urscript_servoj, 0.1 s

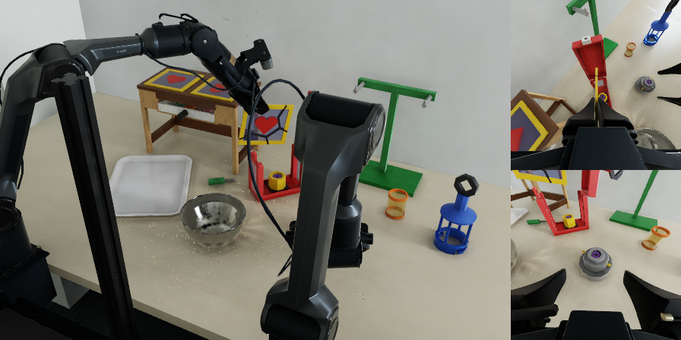R joints 1 103 -14 -29 -54 5, 319 -232 50, 77 34 -55, 40 -92 -1, 99. L joints -35 116 -110 -2 50 21, 447 -27 232, 49 -38 -78, -77 -60 -19, 4. Camera -442 -448 706, 75 37 -54, 44 -90 0
servoj([0.0102, 1.7966, -0.2398, -0.5080, -0.9364, 0.0809]) # right
rq_move(3) # right
servoj([-0.6148, 2.0271, -1.9216, -0.0414, 0.8685, 0.3751]) # left
rq_move(245) # left

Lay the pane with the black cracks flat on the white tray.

rq_move(1) # right
servoj([-0.5804, 1.9097, -1.7224, 0.0051, 0.8333, 0.5568]) # left
rq_move(255) # left
